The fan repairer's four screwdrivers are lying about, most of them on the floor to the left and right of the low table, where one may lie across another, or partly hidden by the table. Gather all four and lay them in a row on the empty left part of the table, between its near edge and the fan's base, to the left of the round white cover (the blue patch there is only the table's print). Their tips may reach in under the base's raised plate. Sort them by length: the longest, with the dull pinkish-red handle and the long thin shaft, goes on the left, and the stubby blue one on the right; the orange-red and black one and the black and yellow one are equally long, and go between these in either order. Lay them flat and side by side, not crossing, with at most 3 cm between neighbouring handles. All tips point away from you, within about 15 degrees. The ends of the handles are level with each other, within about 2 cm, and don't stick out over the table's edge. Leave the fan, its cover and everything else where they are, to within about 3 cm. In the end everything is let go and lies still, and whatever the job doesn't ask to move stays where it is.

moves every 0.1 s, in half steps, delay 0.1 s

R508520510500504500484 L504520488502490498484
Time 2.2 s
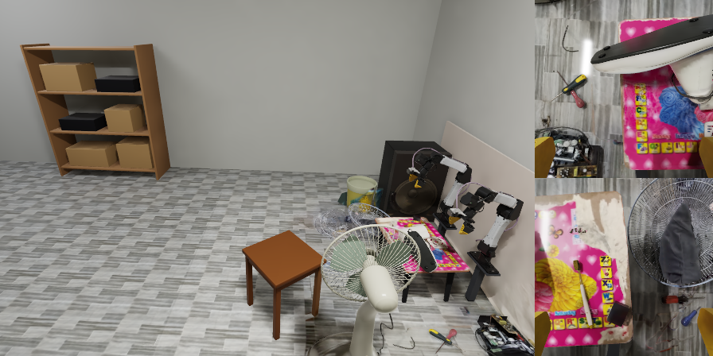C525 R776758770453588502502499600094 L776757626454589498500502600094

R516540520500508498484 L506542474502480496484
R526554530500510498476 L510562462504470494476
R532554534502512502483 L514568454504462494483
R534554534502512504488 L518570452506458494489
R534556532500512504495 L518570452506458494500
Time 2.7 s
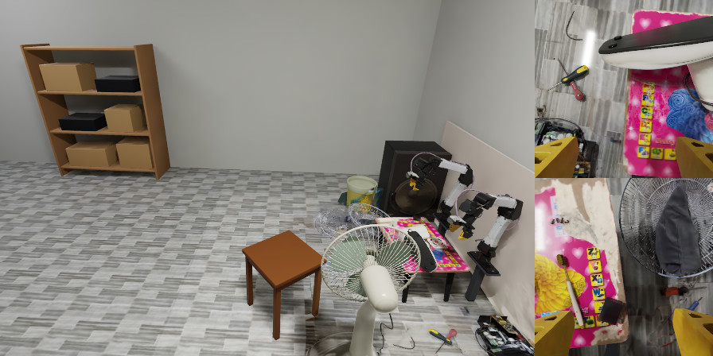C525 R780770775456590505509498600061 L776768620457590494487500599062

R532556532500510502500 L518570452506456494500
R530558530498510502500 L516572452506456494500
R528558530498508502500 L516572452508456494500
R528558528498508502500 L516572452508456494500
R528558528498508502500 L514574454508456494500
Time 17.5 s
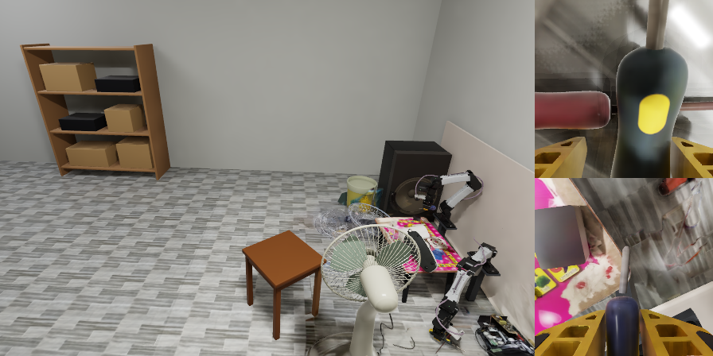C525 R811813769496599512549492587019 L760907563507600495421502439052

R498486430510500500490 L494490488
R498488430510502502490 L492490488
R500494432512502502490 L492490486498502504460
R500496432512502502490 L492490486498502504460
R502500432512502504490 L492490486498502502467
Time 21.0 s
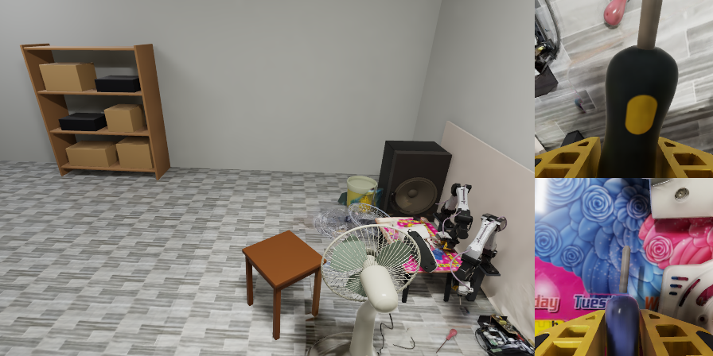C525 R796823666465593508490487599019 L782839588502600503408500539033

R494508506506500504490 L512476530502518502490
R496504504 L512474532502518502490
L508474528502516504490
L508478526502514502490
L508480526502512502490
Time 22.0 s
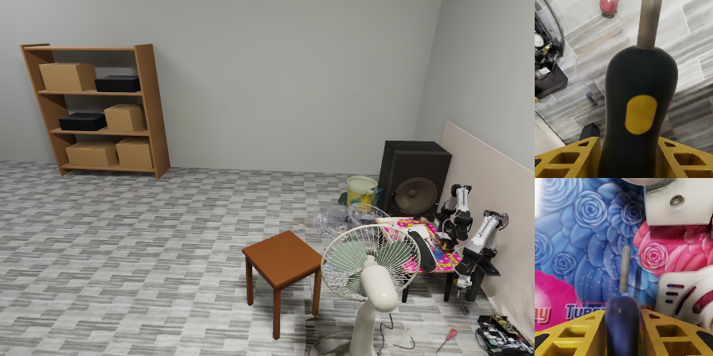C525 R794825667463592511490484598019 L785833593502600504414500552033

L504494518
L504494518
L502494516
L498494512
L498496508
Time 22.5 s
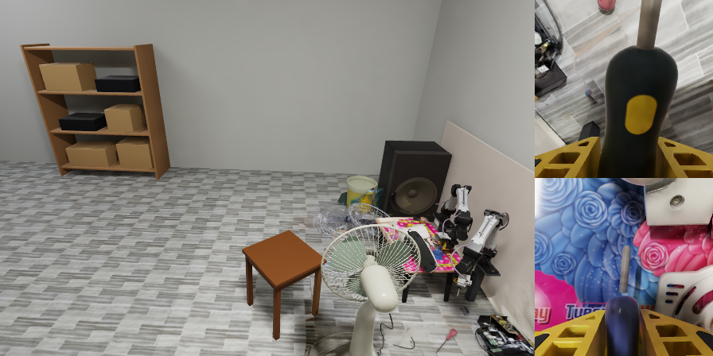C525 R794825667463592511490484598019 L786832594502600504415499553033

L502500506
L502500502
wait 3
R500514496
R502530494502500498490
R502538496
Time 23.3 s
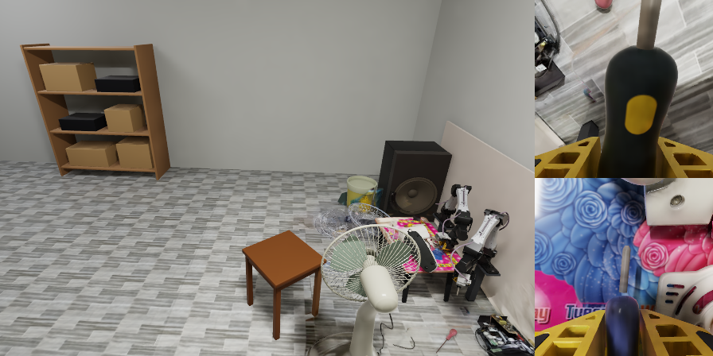C525 R794825667463592511490484598019 L786832595501600505415498553033

R502540498506500496490
R502530500
R502524500
R502514498
R502510498
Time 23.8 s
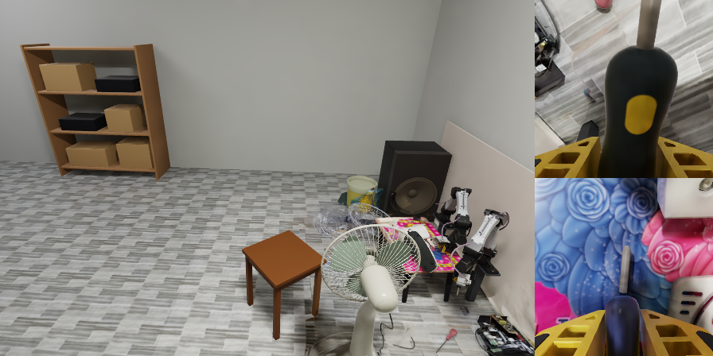C525 R794831667464592514490482598019 L786832595501600505415498553033

R502510500502500498514
R502510500500500498511
R502508500500500500509
R502508502
R502508504
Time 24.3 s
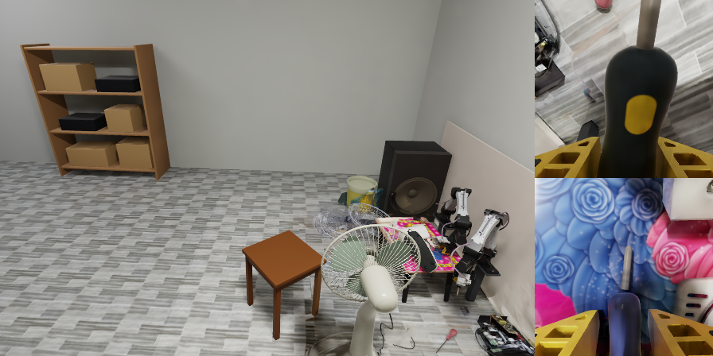C525 R794831666464592513490482598030 L786832595501600505415498553033

R502508506
R502506506
R502502506
R502490504500500500500 L508486514500510500490
R502478502496500500500 L516472528500518498490
R502454498490500502500 L528456548502532498490
R502432494486500506500 L534450558502540498490
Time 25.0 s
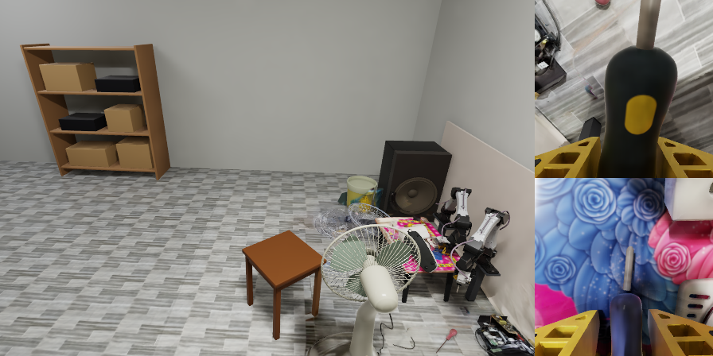C525 R794831666464592513490483598030 L787828598501600505418498557033

R504404508480512502500 L540448566502546498490
R504384522478526498500 L542448570500548498490
R504400546476532496515 L538464568500546500490
R500422560476536496515 L534480564498540502490
R502442576480534494508 L534492560498536500490
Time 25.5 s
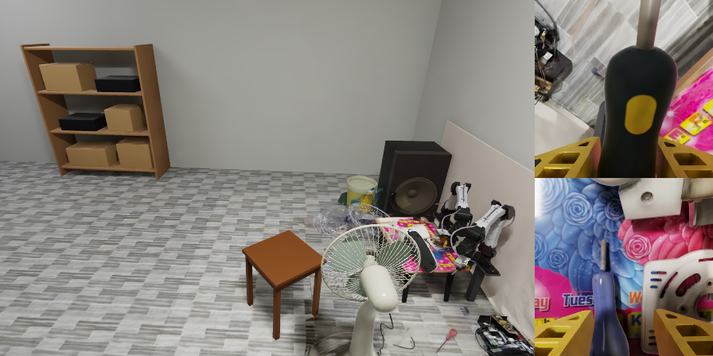C525 R795819671466594510498489599040 L795816612501600505437497578033

R506458582482532494517 L532502562498534500490
R508468586484530494516 L526510562498532502490
R508470584484528494508 L524516564498530502490
R506472582482526496500 L516520562498530502490
R506472582482526496500 L506522558496528502490
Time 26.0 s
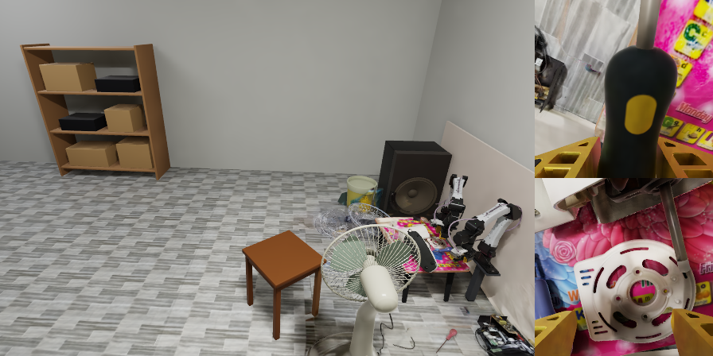C525 R796814689472596510517495598060 L800815627499600503459497591033

R506476576484524498500 L500524552496522502490
R504478552486518498500 L500520534496512500490
R506482542488514500500 L500518526498508498490
R506486540490512500500 L496516522496508500490
R506486540490512500500 L494518522496508500490
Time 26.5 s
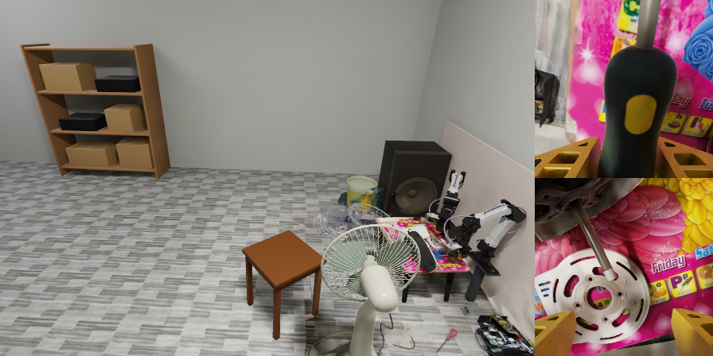C525 R797813702476597508529499596060 L800817637496600503475496597033

R502484534490512500500 L496518516496506498490
R502484526490510500500 L498516512496504496490
R504486522490508500500 L500518508496504496490
R504486520492508502500 L500518508
R504486520492506502500 L500518506496502496490
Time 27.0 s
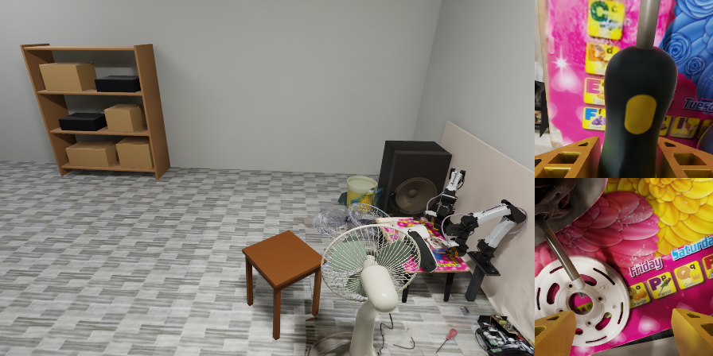C525 R797812708478597507535501594060 L798818641494600503482496598033

R502486520492506502500 L500520506496502494490
R502488520492506502500 L502520506496502494490
R502488512494504502500 L502518502496500494490
R504488506494502502500 L504516498
R504488504 L502514496496498496490
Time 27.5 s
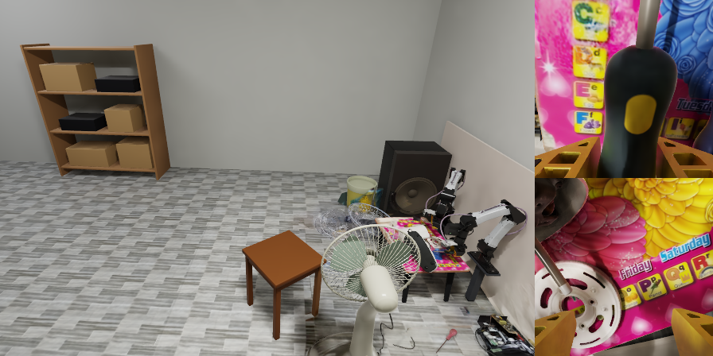C525 R797812711478597506538503592060 L798819643494600503485496599033

R504488504 L504514496496498496490
R502488504 L502514496496498496490
R502490504 L502514496498496496490
R502492502 L502512496498498496490
R502496502 L504508498
L502504498
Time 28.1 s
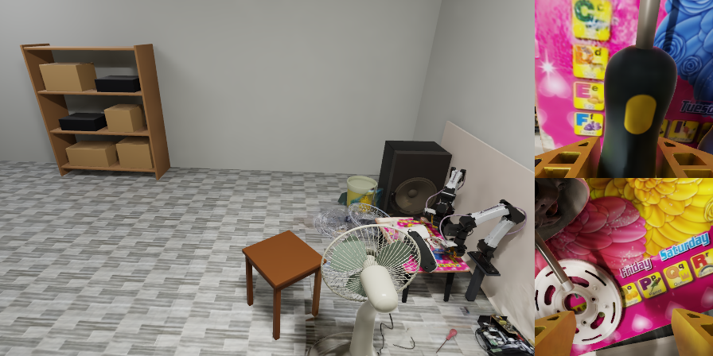C525 R797810711477597504538505592060 L798820643495600502485497599033

hold
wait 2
R500500524498506500500 L496518500500500492490
R502500548496512498500 L492534500498500486490
R504500568492516498500 L494542500498500484490
R504500574490516496500 L496534500498500486490
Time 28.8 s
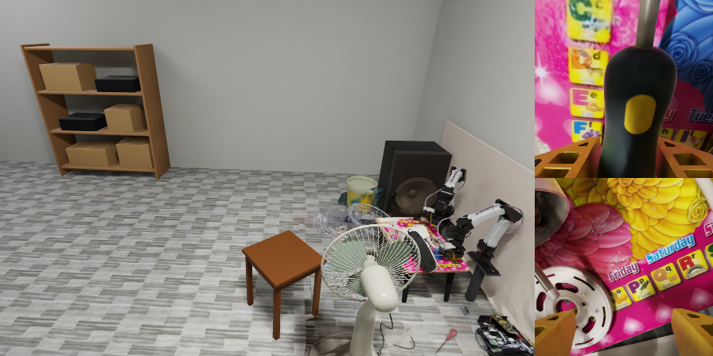C525 R797810717478597504544507590060 L798825643501600501484499599033

R506502562492510496500 L498524500500500490490
R506502560492508496500 L500518500500500492490
R510506568492508494500 L496514500500500494490
R510506574492510494500 L498514500
R512504574492510496500 L496512500500500496490
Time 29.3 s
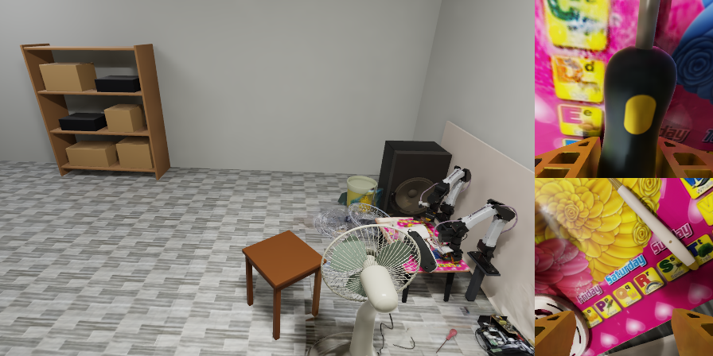C525 R798810733478598500557513581060 L798830643508600500484501599033

R512504574490508496500 L498510500
R512504572490508496500 L500508500500500496490
R510506570490506498500 L498504500
R510508570490504498500
R512508568490502498500
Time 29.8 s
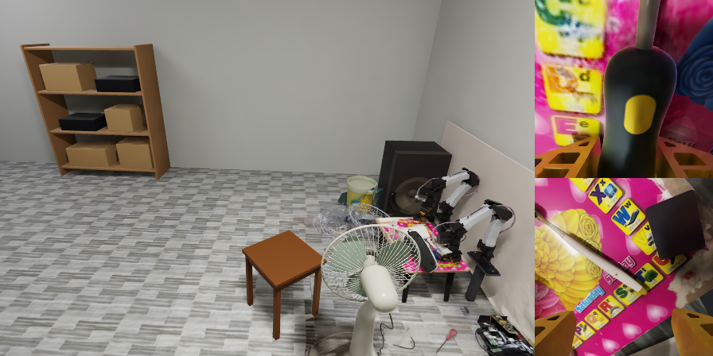C525 R799810751478597497570518569060 L798832643510599500484502599033

R510510566490502500500 L498500500500500500514
R510512566490502502500 L498500500500500500514
R508514564490502504500 L498500500500500500513
R504520564490502506500 L498500504
R502530562490504506500 L500500504
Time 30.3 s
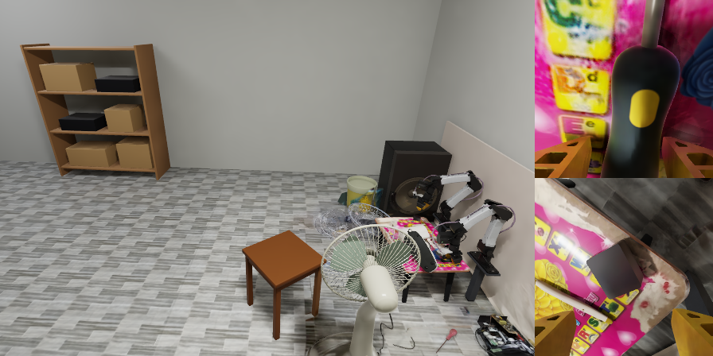C525 R801812769476597496579522557060 L797832642510599498485504599045

R504534560492504506500 L500500504
R504542556492506506500 L498492506504500502517
R504548554494506506500 L498484506504500504517
R504552550494508506500 L498478506504500508508
R506558544494508504500 L494464506506500514516
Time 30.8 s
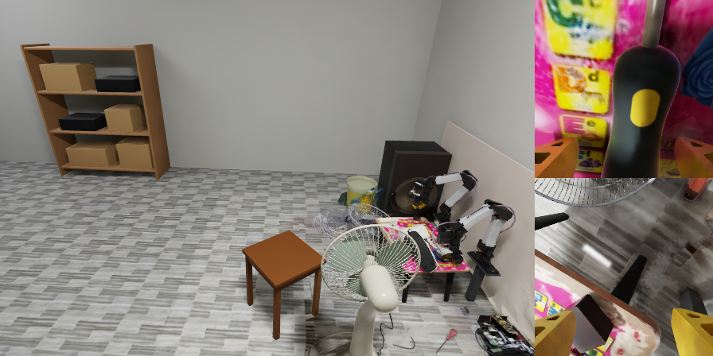C525 R802820785470596498585527546060 L797832642509600498485504599062

R506564542494510504500 L496452506506500518516
R508566538494512502500 L498448506506500520508
R508570534496512502500 L496442498512496518500
R508572532496512500500 L496438490516494514500
R510574528494512500500 L490434488520494514500
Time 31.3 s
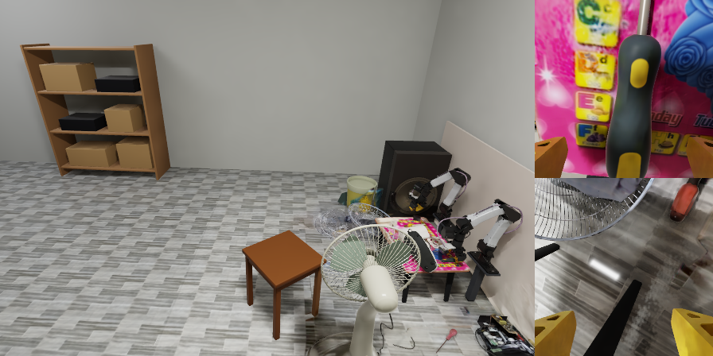C525 R804833797467594504588529536060 L798823641500600500482500598077

R510578526496514498500 L474444468524496518500
R510580526496514498500 L468458448526496516500
R512578524496516496500 L472470438526498514500
R516582524496518494500 L472484438526504512500
R516584526496520492500 L472492436524506512500
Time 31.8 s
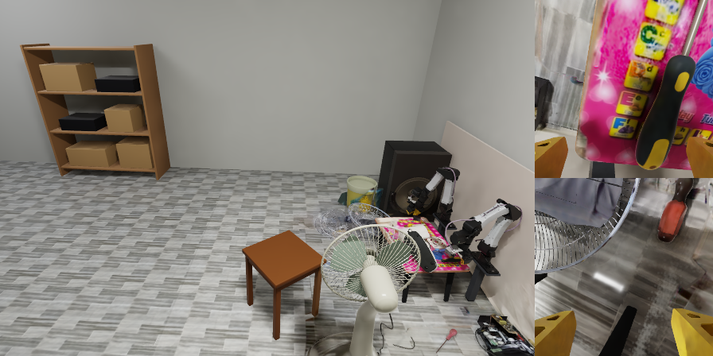C525 R804848805466594510591530528060 L796817629494599512469487594077

R518584524496520492500 L470496438522506512500
R518584524496520492500 L466502436520504514500
R516582532500520492500 L464508434518502516500
R514580534500520492500 L464512434516502516500
R510578542502520492500 L462520436510502514500
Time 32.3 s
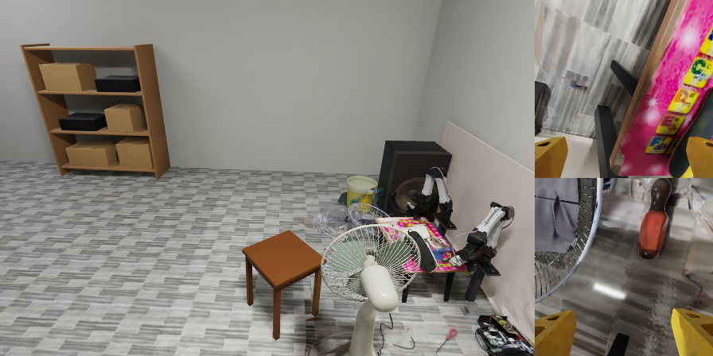C525 R807864811471594515595527518060 L793821614494597524463475590077

R510580546502522492500 L460530438506500514500
R512580544502522494500 L464534440506500512500
R514582542502522492500 L468540444504498508500
R514584540502522492500 L466544444500498508500
R512584538504520492500 L466546448498496506500
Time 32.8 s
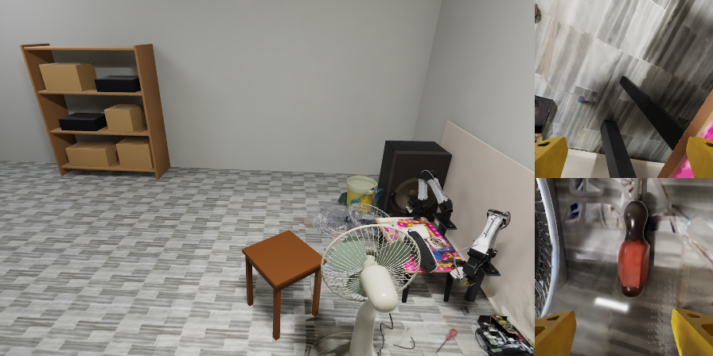C525 R808879820475594522597524507060 L788831602491596527460471587077

R512558524502516494500 L470550446498496502500
R510534510500510494500 L472556444496494500500
R506516504500506498500 L474556444494494500500
R502514504 L476556446492492498500
R502514502 L476558444490492496500
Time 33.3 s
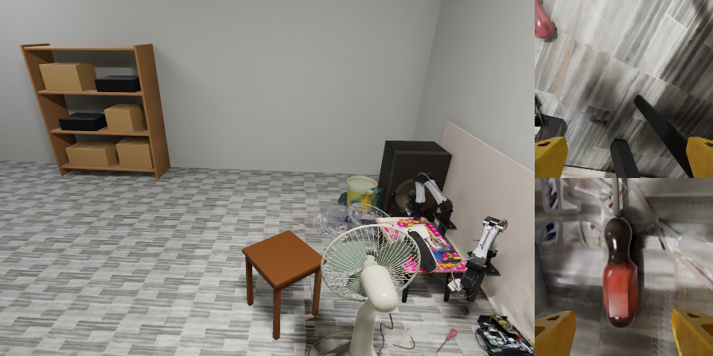C525 R810886824479594525598521501060 L784845593491596525457473586077

R504516498 L478558444490492496500
R502512500 L480560442490490494500
R502506500 L480560440490490492500
L478558440490490492500
L478560440490490492500
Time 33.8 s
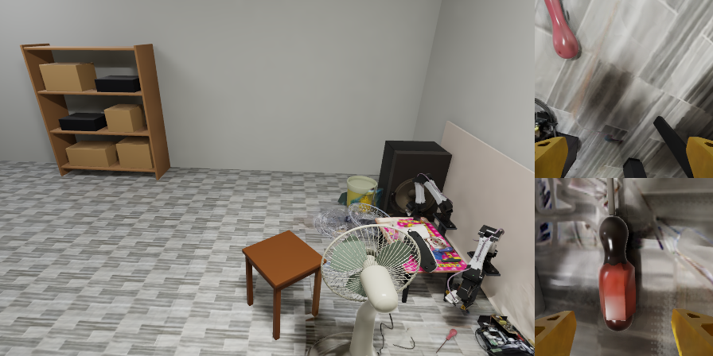C525 R810888823480595525598521500060 L780859584496598520453481586077

L478562440488488492500
L480562442488488492500
L482564442488488492500
L482564442488490492500
L482560444488490492500
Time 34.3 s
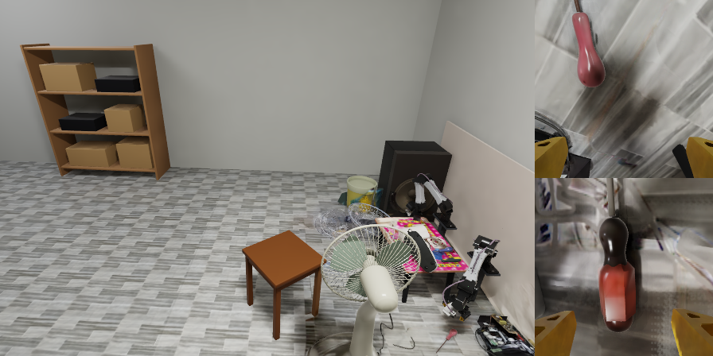C525 R810888824480595525598521499060 L776874575501599513447489584077

L488540456490492494500
L490532460492492496500
L488528462492494496500
L490528464492494496500
L494526470494494496500
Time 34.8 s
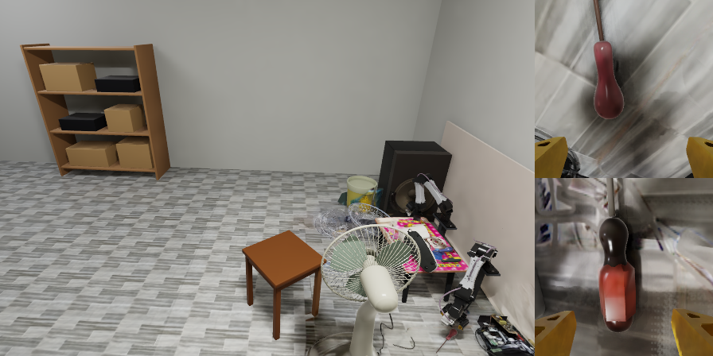C525 R810888824480595525598521499060 L773883568505600508444496583077

L496522476496494496500
L494518476496496498500
L496514480
L498514482498496498500
L498514482
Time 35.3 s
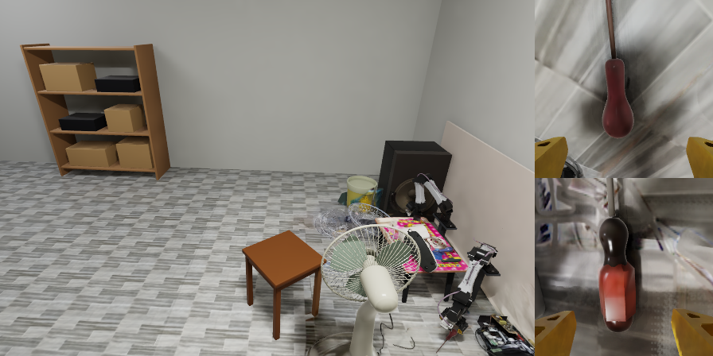C525 R810888824480595525598521499060 L771887565506600505443499582077

L498514484498496498500
L500508486
L502504490
L502500490
L500500490
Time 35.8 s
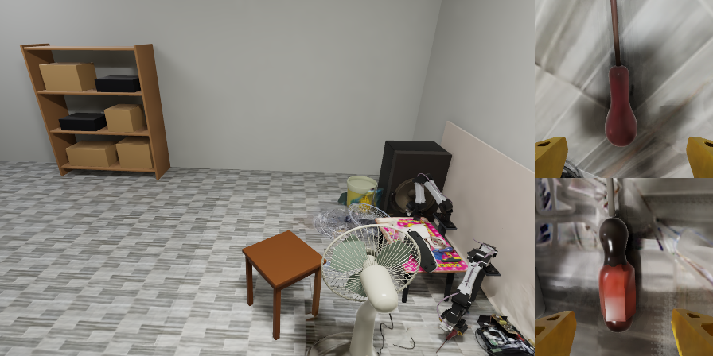C525 R810888824480595525598521499060 L771889564507600505442500582077

L500500490
L500500490
L502500492
L504502496
hold
hold
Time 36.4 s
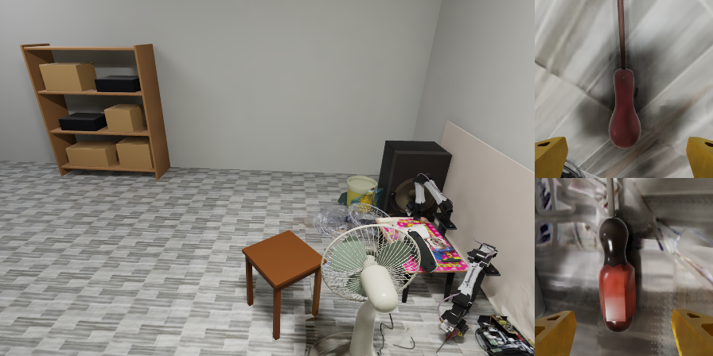C525 R810888824480595525598521499060 L771889563507600504441500581077

hold
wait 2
R492516514498498498500
R484530528496494498500
R478546530496494498500
R478552526496494500500
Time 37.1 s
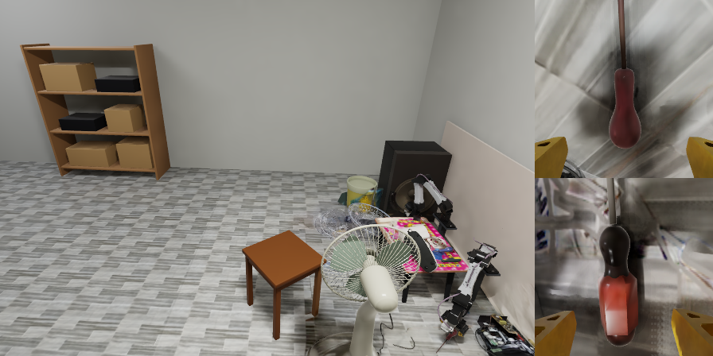C525 R809892827480595524598520500060 L771889563507600505441500581077

R482554514496494500500
R482552506496494500500
R484544504
R484538504
R482530502
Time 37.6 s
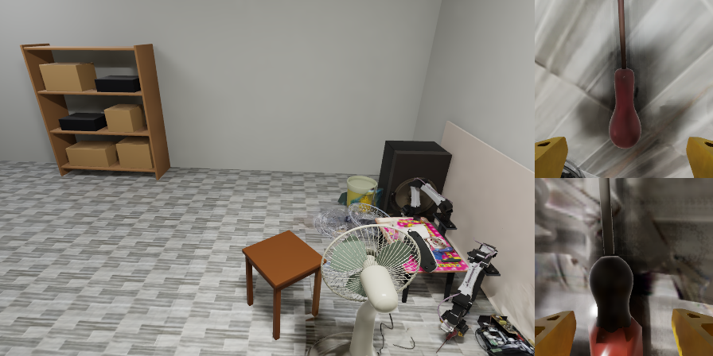C525 R807903831481595523598520500060 L771889563507600505441500581077

R482524500
R484514496
R488506494
R490502500500498500500
R492498506504498502500
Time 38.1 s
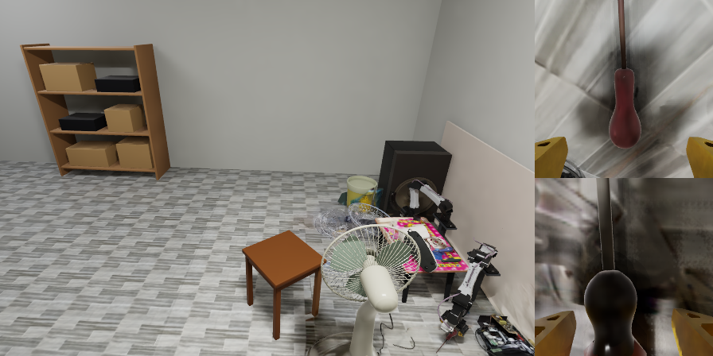C525 R805906832481595523598520501060 L771889563507600505441500581077

R492498506
R492498504
R494500498500498500460
R494500498500498500460
R494500498500498500460
R494500498500498500470
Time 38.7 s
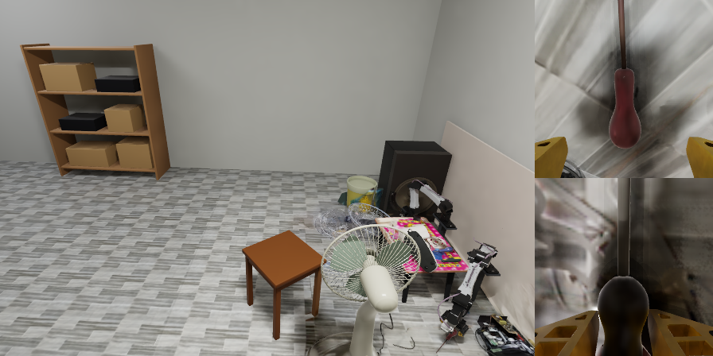C525 R805906833480595525598520501030 L771889563507600505441500581077

R494500498498498500470
R496500498498500500470
R496500500
R496500498
R496500498
R496500498
R496500498
R496500498
R498486496
R498472496
R502446492
R502420494
R498398508504492502490
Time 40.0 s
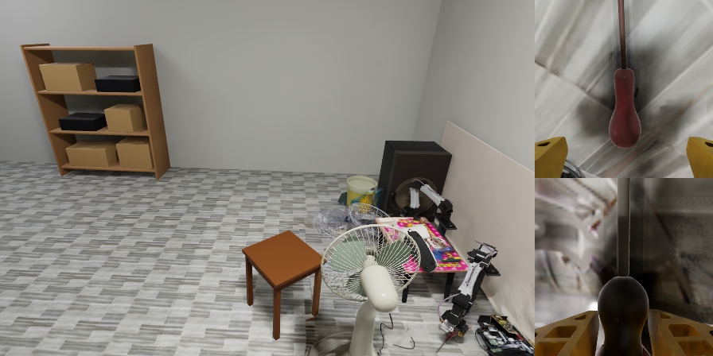C525 R807904829482596521598518500030 L771889563507600505441500581077

R492388522508484502490
R492388514508478500490
R496392502506474498490
R498396492504472498490
R496398488504472498490
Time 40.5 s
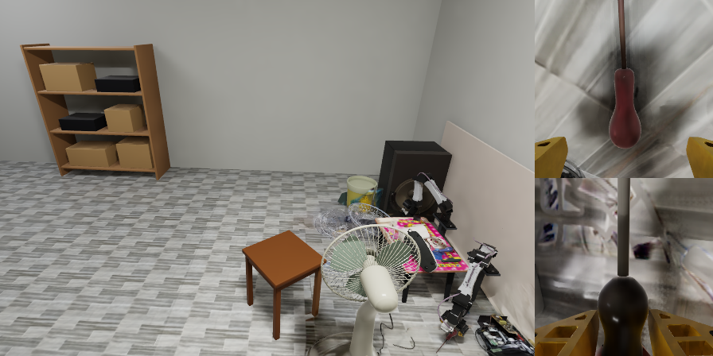C525 R808886827483597517598515510030 L771889563507600505441500581077

R492400484506472500490
R490400480506472500490
R490404474506470498490
R492406472506472498490
R492408468506472498490
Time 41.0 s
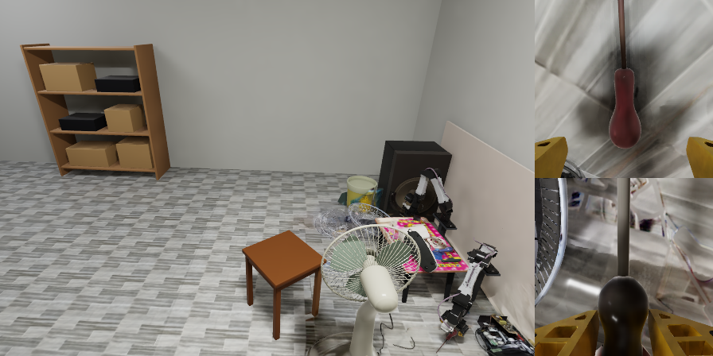C525 R808869820485598512596511526030 L771889563507600505441500581077

R494410466506472498490
R494412464508472498490
R496416464508474498490
R498418460508474496490
R498420458508476496490
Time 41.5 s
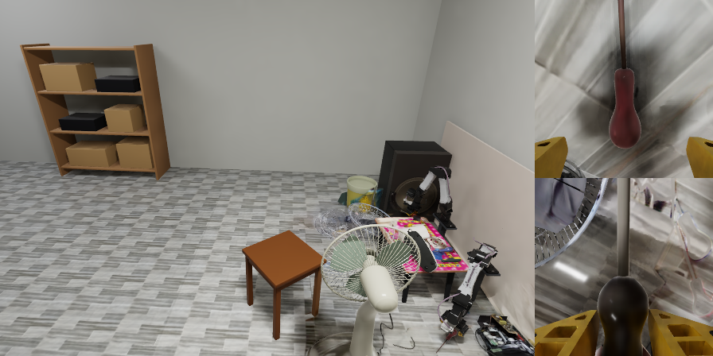C525 R807852811486599509590509543030 L771889563507600505441500581077

R498422458508476496490
R498424456508476496490
R500426454510476496490
R498426454510476496490
R500450472510484498490
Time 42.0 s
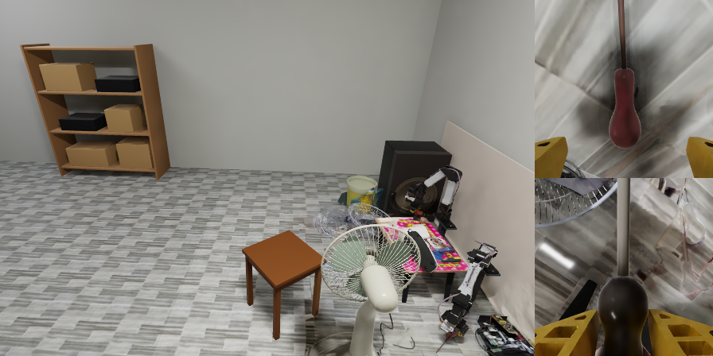C525 R807837801489599507581505558030 L771889563507600505441500581077

R500474494508492500490
R502488504506498502490
R502490504
R502490502
R502490502
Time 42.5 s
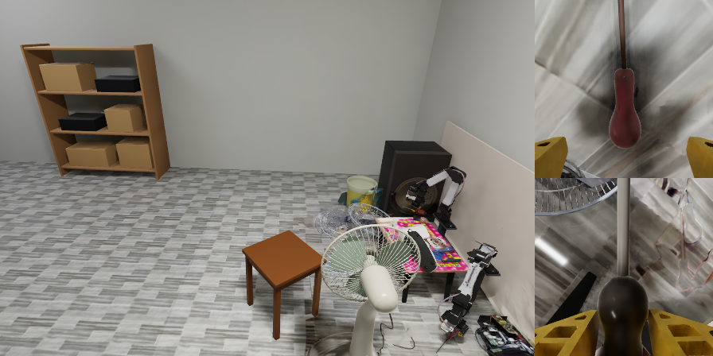C525 R806834798489599509578503562030 L771889563507600505441500581077

R502492502
R504496500
R504500498
R504500498
R504502498
